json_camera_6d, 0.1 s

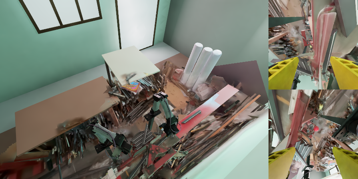R -111 526 1118, 1 60 80, -88 -37 30, 94. L 307 444 1302, -19 69 70, 55 66 -51, 78. Camera 1349, 0 -65 -76
{"right": {"position": [-0.111, 0.526, 1.118], "rotation": [-0.480, 0.704, -0.523, -0.877, -0.375, 0.300], "gripper": 0.094}, "left": {"position": [0.307, 0.444, 1.302], "rotation": [0.812, -0.294, 0.504, 0.553, 0.663, -0.505], "gripper": 0.078}}

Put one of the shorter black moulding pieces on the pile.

{"right": {"position": [-0.111, 0.526, 1.118], "rotation": [-0.478, 0.705, -0.524, -0.878, -0.374, 0.299], "gripper": 0.090}, "left": {"position": [0.307, 0.444, 1.302], "rotation": [0.812, -0.294, 0.504, 0.553, 0.663, -0.505], "gripper": 0.078}}
